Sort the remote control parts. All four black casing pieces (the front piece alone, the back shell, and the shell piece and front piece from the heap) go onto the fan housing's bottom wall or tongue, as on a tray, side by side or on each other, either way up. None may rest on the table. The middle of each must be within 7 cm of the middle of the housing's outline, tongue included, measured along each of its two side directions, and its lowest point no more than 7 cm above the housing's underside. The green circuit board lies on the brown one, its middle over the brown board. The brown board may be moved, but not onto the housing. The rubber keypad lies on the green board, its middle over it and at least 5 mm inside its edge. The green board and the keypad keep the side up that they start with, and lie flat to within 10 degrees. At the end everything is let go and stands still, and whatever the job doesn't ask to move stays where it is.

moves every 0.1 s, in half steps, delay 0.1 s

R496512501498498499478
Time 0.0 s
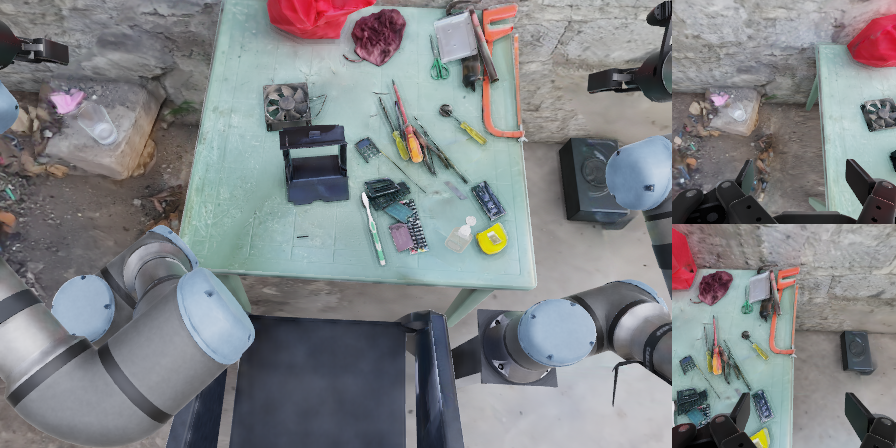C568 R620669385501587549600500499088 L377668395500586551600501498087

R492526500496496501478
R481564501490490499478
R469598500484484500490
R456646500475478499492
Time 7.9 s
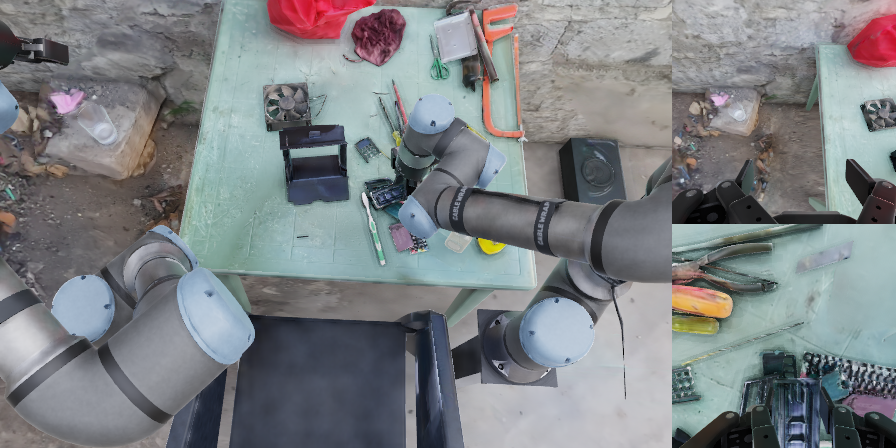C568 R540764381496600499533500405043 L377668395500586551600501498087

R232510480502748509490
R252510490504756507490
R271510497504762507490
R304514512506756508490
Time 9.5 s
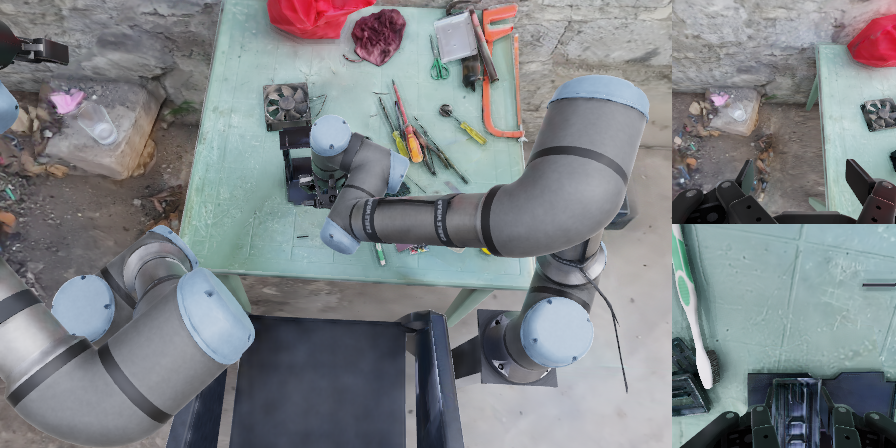C568 R498772383499600510401500489043 L377668395500586551600501498087

R503504503501500498512
R503502503501500498505
hold
hold
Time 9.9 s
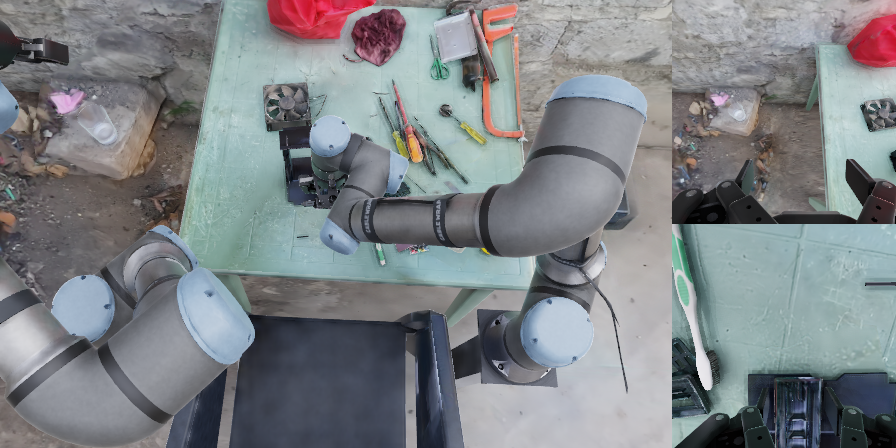C568 R498773383499600510401500490055 L377668395500586551600501498087

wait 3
R500488500
R500476500
R506452500499498502500
R511430499499494502500
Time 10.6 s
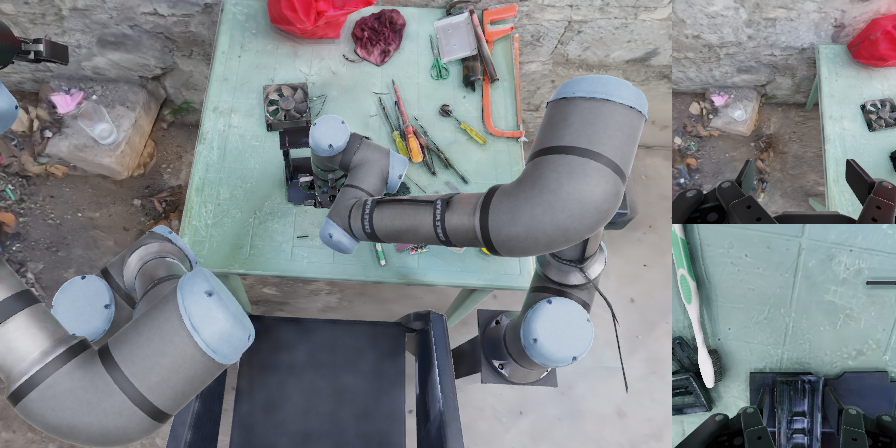C568 R499772383500600510401501489056 L377668395500586551600501498087

R529432500498472501500
R544440498498450501500
R567456498494410498510
R586472497492376498510
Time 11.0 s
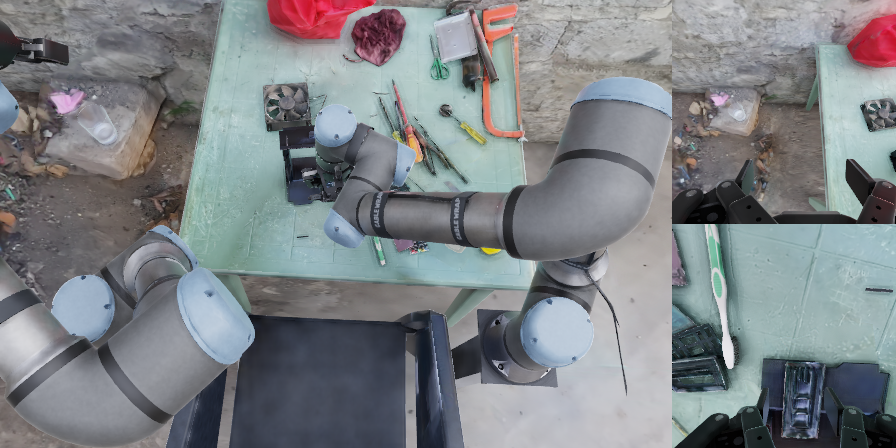C568 R501764384499600510402501480056 L377668395500586551600501498087

R600480498491348495510
R608486501491330493510
R610488507492318492500
R612490514492310492500
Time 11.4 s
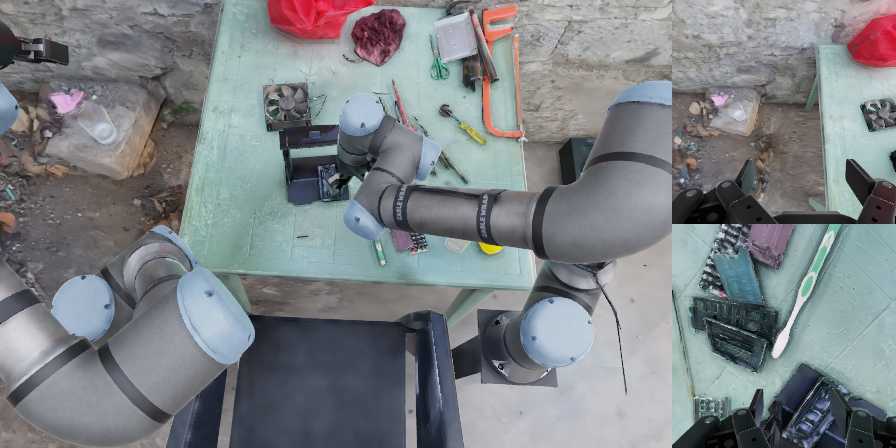C568 R512762384497600505427501432066 L377668395500586551600501498087

R604492520494316490500
R599492525496322491500
R581494522496352493500
R564496517497380495500
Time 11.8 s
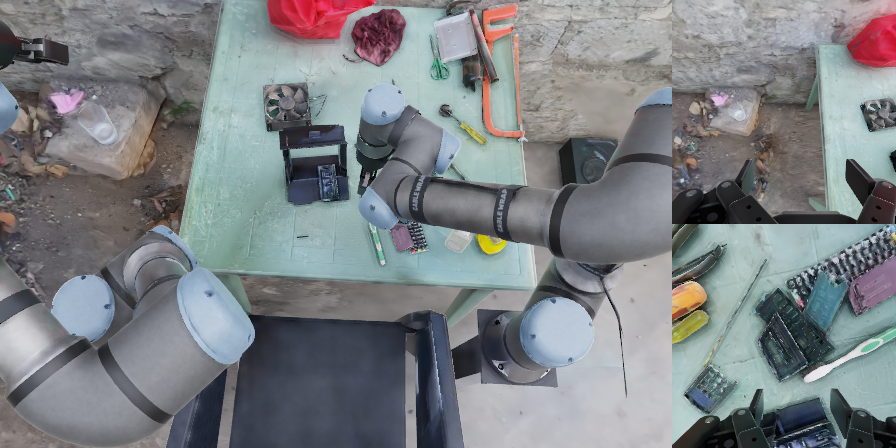C568 R523761386498600501482501402066 L377668395500586551600501498087

R544496512497416497500
R526498505499450498500
R512498501498474499500
R507500498498488499500
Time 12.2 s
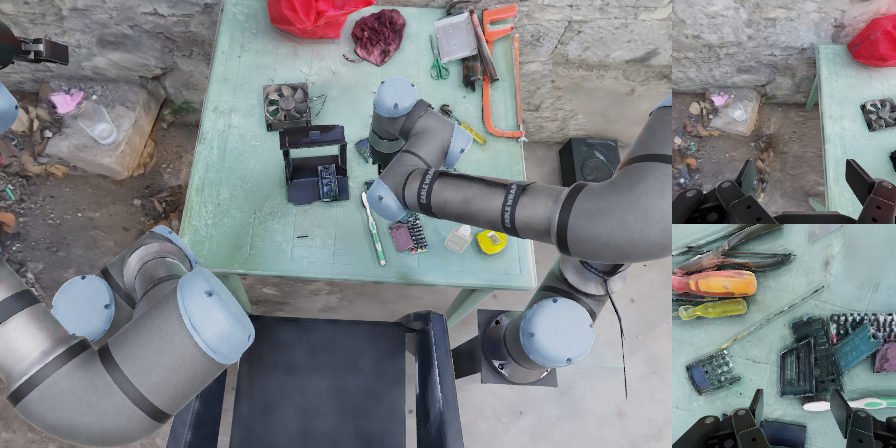C568 R529760389500600500522500402066 L377668395500586551600501498087

R503500497
hold
hold
hold
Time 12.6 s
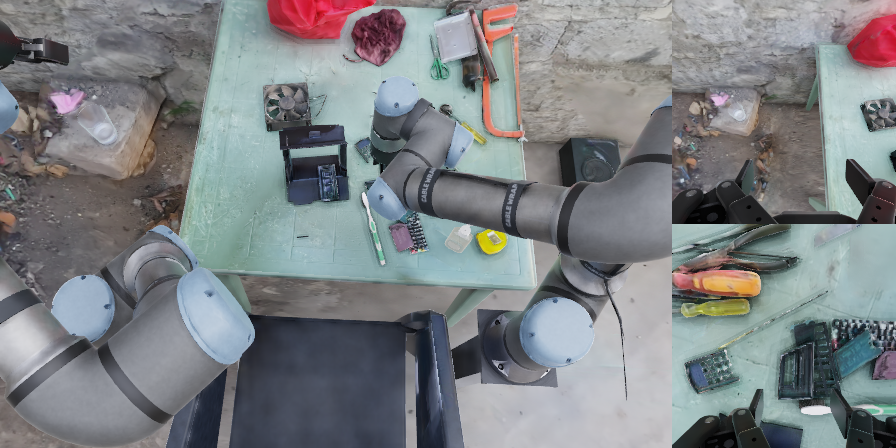C568 R530760388501600500526500403066 L377668395500586551600501498087

hold
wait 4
R500512500488494497500
R499522502477488494500
R499544502471486492500
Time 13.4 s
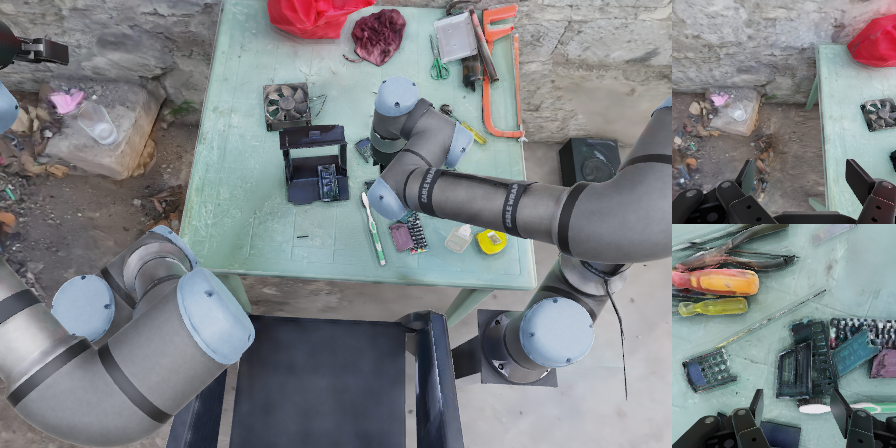C568 R530760388501600498526498403066 L377668395500586551600501498087

R499564502469484492500
R499570502477488494500
R499572502485492496500
R499558502490496497500
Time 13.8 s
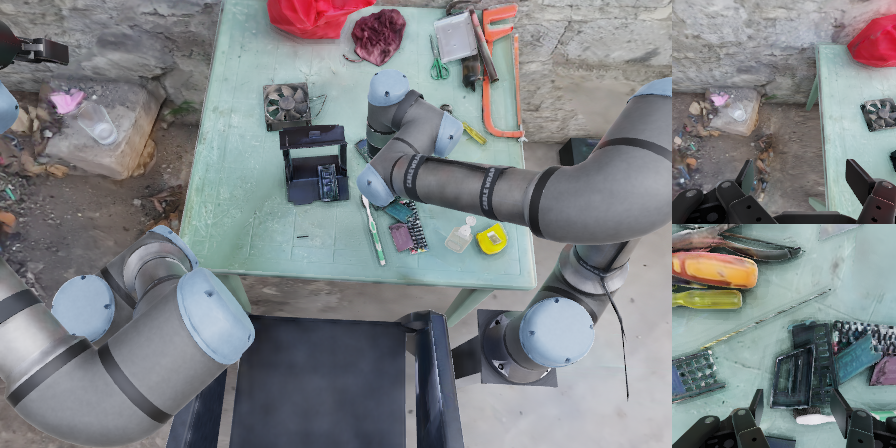C568 R530767388504599487531486406066 L377668395500586551600501498087

R499546502
R499530502
R499518502
R499510502
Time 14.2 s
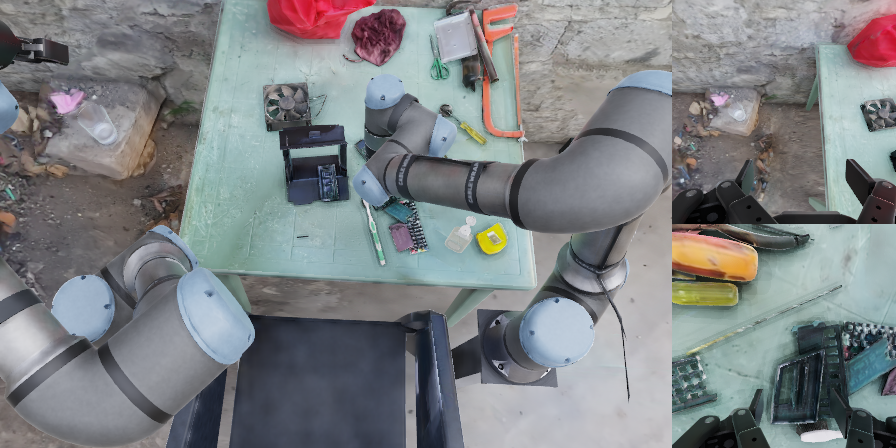C568 R529773388505599484532483407066 L377668395500586551600501498087

R499506502
R500502500500498500467
R500500500500500500467
R498498499500500500467
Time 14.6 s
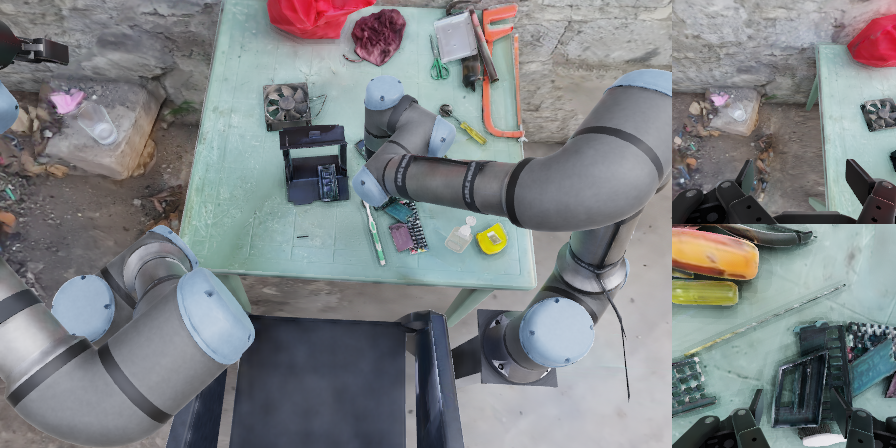C568 R529774388505599484532483407066 L377668395500586551600501498087

R500498500
R500498500500500500481
R500496500500500500488
R500486500500500500488
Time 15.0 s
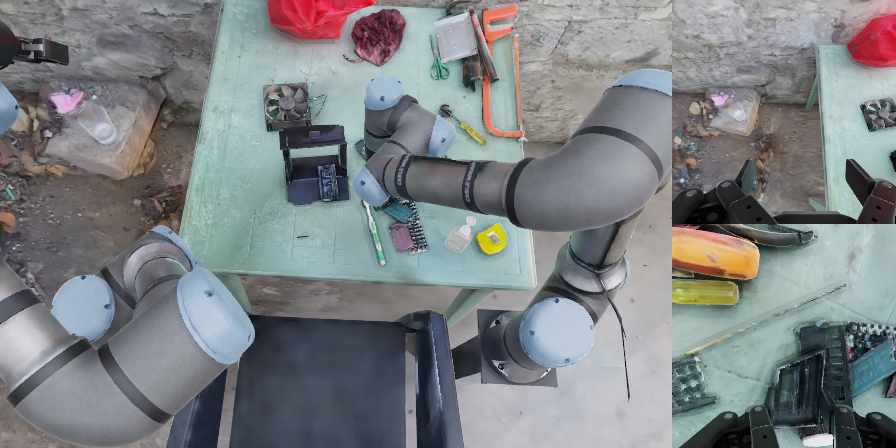C568 R529774388505599484532483407045 L377668395500586551600501498087

R500474500500500500488
R498446501
R498422501
R498420501
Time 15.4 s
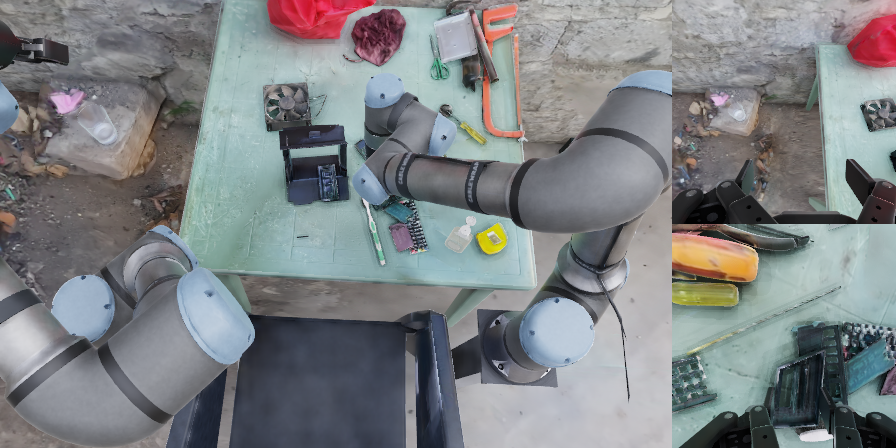C568 R530771388506598483532482407045 L377668395500586551600501498087

R498426501
R498446501
R498466499
R500480500
